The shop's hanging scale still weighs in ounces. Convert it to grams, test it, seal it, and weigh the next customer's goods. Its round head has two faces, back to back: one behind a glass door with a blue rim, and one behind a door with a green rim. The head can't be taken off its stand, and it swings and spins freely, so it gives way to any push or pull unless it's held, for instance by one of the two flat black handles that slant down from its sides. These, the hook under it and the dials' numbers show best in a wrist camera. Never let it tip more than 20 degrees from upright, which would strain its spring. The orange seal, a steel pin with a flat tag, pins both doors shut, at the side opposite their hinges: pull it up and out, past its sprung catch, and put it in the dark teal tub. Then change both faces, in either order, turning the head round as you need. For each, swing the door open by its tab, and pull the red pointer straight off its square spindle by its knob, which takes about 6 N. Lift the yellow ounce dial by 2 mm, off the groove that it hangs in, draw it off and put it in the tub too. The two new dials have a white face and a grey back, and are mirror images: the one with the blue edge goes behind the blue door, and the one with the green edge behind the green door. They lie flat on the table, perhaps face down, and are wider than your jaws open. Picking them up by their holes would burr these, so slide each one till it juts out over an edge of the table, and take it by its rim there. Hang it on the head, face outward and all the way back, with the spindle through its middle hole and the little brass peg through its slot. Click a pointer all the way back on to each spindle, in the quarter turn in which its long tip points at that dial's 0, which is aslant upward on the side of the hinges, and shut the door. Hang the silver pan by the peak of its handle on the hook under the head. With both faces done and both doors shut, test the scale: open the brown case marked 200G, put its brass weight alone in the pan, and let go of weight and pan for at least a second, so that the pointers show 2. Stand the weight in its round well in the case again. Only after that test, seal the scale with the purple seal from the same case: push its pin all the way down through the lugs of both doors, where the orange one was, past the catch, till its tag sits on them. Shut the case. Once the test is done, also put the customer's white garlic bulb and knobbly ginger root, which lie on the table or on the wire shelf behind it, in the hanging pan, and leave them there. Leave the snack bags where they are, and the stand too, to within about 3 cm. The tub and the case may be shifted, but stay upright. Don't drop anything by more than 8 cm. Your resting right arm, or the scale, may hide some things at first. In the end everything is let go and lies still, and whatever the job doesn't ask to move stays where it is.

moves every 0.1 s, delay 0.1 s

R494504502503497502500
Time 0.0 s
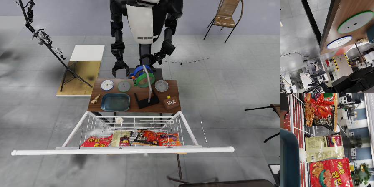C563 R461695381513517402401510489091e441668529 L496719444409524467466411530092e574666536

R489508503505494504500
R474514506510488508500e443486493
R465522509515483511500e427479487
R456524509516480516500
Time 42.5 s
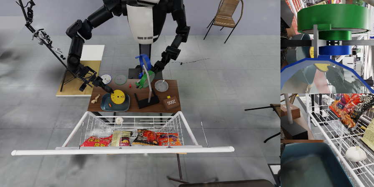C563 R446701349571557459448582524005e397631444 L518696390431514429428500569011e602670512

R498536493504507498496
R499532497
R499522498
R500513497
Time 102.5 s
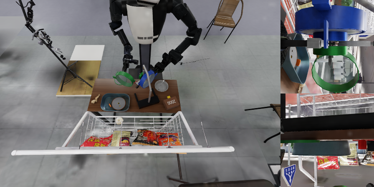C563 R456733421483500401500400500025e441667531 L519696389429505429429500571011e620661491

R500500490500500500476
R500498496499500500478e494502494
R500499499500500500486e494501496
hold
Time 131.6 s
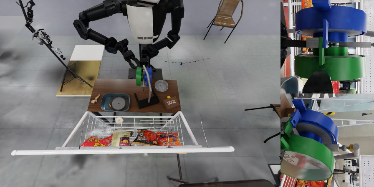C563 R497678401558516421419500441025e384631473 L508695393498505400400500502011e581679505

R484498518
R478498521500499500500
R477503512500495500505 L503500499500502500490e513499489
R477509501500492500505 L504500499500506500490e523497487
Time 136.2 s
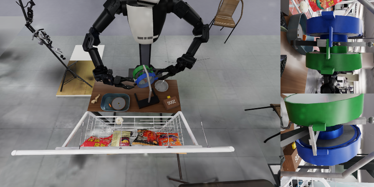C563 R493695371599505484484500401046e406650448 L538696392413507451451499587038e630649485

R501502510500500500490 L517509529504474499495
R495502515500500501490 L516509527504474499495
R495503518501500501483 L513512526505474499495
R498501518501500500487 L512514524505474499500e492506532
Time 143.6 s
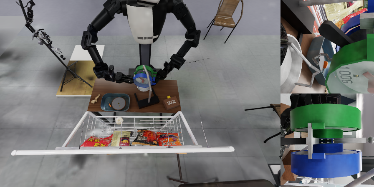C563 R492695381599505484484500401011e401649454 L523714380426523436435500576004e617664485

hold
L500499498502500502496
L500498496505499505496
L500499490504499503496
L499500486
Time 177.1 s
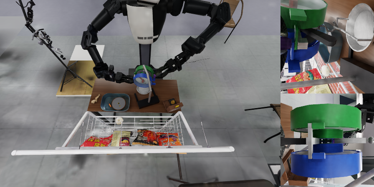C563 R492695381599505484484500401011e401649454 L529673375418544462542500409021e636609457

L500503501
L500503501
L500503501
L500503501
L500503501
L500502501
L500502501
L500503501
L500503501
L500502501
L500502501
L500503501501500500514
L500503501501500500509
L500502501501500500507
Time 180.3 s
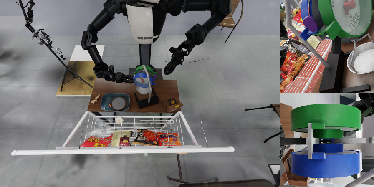C563 R492695381599505484484500401011e401649454 L549668375444549434566575500009e643608476

L516509491521470519500
L514509489519470519500
L512509488517470519500
L513509486516470520500
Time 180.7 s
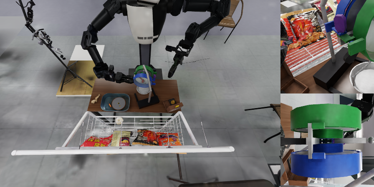C563 R492695381599505484484500401011e401649454 L557672370462556427530583548008e642610472

L511509484515469520500e490513471
L512508481513468520500e487518468
L508508479511468521500
L512510475511467521500
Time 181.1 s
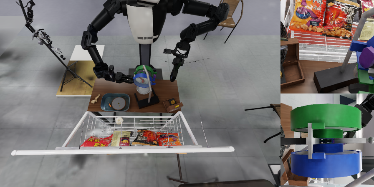C563 R492695381599505484484500401011e401649454 L562677363479563425479572566008e637616460

L511511473510465522500
L513512472509463522500
L511514473507464523500
L511516473506464522500e474539485
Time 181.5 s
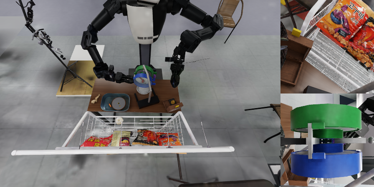C563 R492695381599505484484500401011e401649454 L566682352497567426428550549008e627628449

L511518473506464521500e471539486
L507519473506464522500
L509519473505464521500
L508519474505465519500
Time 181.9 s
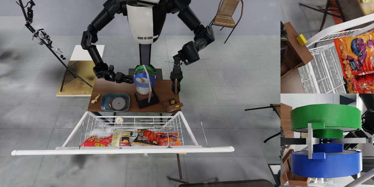C563 R492695381599505484484500401011e401649454 L570688341512574434402521505008e616640443

L506517479504470516500
L504514482503475514500
L504510488502483509500
L503506493502490505500
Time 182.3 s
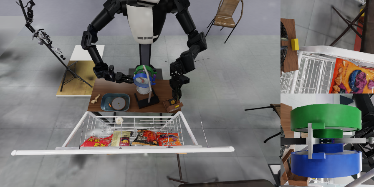C563 R492695381599505484484500401011e401649454 L572694333520580443405502469008e606646439

L501503497501495502500
hold
hold
hold
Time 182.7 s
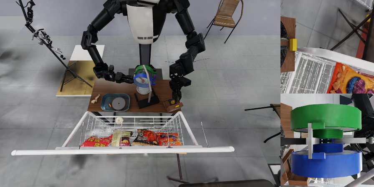C563 R492695381599505484484500401011e401649454 L572695332521581445406501465008e603646437

hold
L503503492
L505507484500501501500
L508511476
L511514470500502500500
L507516479
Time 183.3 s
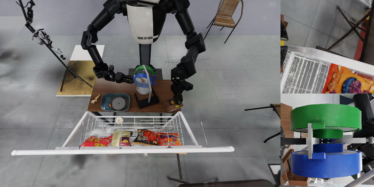C563 R492695381599505484484500401011e401649454 L575699323518581444405499467008e601644434

L505516490
L498511503
L496503511499500499500
L491498524496500498500
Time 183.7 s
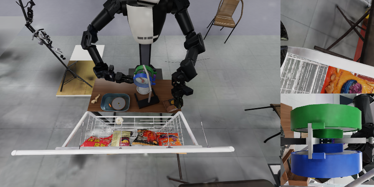C563 R492695381599505484484500401011e401649454 L575702322520580444406500467008e600645435

L488497535493500498500
L484505540492502498500
L484511541493502497500
L484519541494501497500
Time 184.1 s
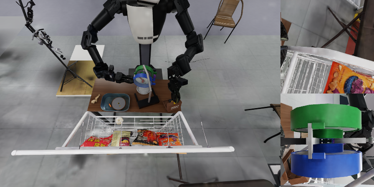C563 R492695381599505484484500401011e401649454 L571702336523572435406500466008e606654446

L485524539493501497500
L487529535493501497500e500525536
L487533533493501497500e496524535
L489530525494501499500
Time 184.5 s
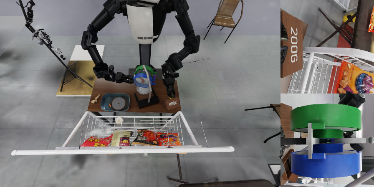C563 R492695381599505484484500401011e401649454 L567711348527562426406500466008e608662458

L491527519496501499500
L496519511497501499500
L496517509498501499500
L499509505
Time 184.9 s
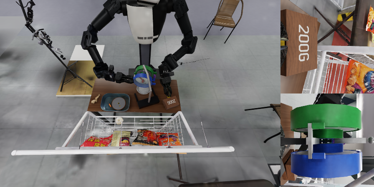C563 R492695381599505484484500401011e401649454 L565718353527557422406500467008e606666465

L498505503
hold
hold
L498494503
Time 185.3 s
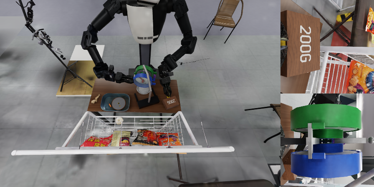C563 R492695381599505484484500401011e401649454 L565720354527557422406500467008e607667466

L496487507
L496482509499504501500
L497483510499507501500
L498484511497513502506
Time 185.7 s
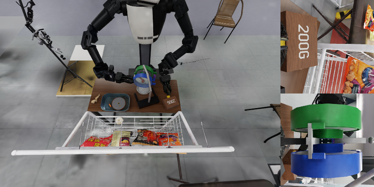C563 R492695381599505484484500401011e401649454 L563714357523557421404499471008e612663469

L495485511494519504506
L498486514493523504512
L496485515492526504509
L497485515492526504513e533467524
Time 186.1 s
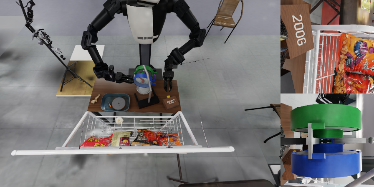C563 R492695381599505484484500401011e401649454 L560707361490548413401490506018e625653476

L496486515493526504509e525470520
L495487514493526504512
L496489512492525504508
L494492511492525504510
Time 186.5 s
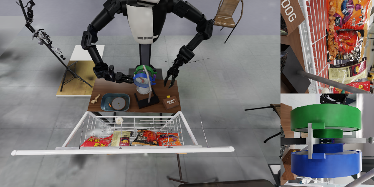C563 R492695381599505484484500401011e401649454 L555700367452535420412486546031e634643482

L493493510492526504507
L492493508492525504508
L491493507492525504506
L487494506492526505506
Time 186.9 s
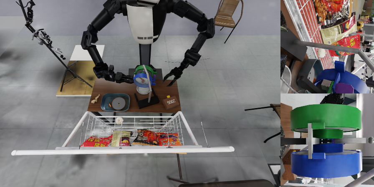C563 R492695381599505484484500401011e401649454 L550696373421522442439488578040e633644479

L488495504492525505500
L486496502492524505500
L485497501492524505500
L485498500493520504500
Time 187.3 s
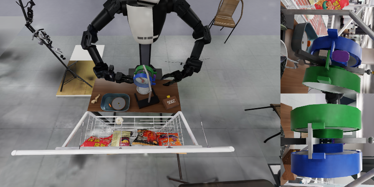C563 R492695381599505484484500401011e401649454 L543694376403509476475495597043e624652469

L488499498495516503500
L492500498497511502500
L495500497498506501500
hold
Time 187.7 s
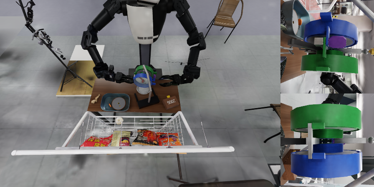C563 R492695381599505484484500401011e401649454 L539694376400505493492500600043e614657459

hold
hold
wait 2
R500500500500500500520
R500500500500500500520
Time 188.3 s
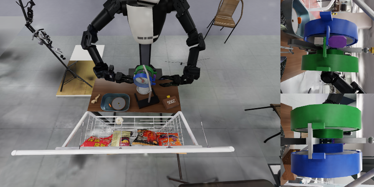C563 R492696381599506484484500401012e401649454 L539694376400505493493500600043e613657457

R500498499500500500517
R500494497499500499508
R500494497
R500494497
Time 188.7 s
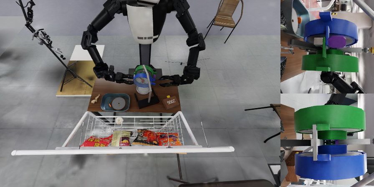C563 R492697381599506485485501401030e401649454 L539694376400505493493500600043e613657457

R501494497
R501494497
R494494498499497499500
R488493500499492499500
R481493497499490499509 L493501499
R477493497498489499509 L486502499
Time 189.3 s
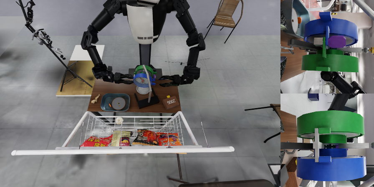C563 R488696384600506497497502400032e402649452 L538694376400505493493500600043e612658457

R477495493500497499510 L474502498
R478496490502506500506 L467502498
R475498492505514500506 L468500499
R473497490506521500500 L473500499
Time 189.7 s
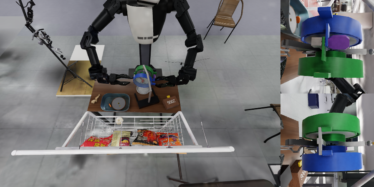C563 R477696380599507490490505401042e400647454 L527695375400505493493500600043e610659456

R471498491508525500506 L484500503500500500491
R469497491509527499505 L493499508500500500491
R468498492509527499506 L500501510500500500478
R469499492509527499505 L500502511500500500482
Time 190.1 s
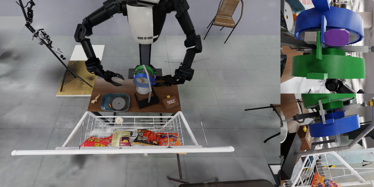C563 R462697375587512453451517414048e389637466 L523695377400505493493500600032e610660457

R470500491509527499506 L500501507500500500468
R471501491510528499500 L500500503500500500475
R471501490509528499505 L500500500500500500486
R472502490509527499500 L500500500500500500489
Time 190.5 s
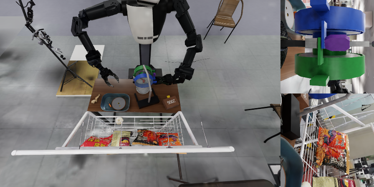C563 R447700370560521423420527446054e384629473 L523695379400505493493500600011e611660458

R472503488509528499500 L500500500500500500489
R472503488509528499500 L500500500500500500489
R473505488509527499500
R472505486509528499500
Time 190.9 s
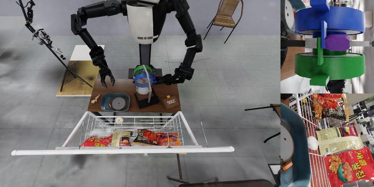C563 R432704365522535409405531488055e383628474 L523695379400505493493500600011e611660458

R474505484508528499505e506517497
R476505483508527499505e509523494
R473508484508529499505
R474507483507529499500
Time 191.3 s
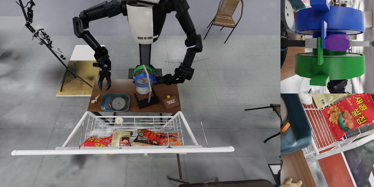C563 R419709360483548414410528533060e387635471 L523695379400505493493500600011e611660458

R473509481508528499500
R471509480508529500500
R472509480507529500500
R474511481507527500500
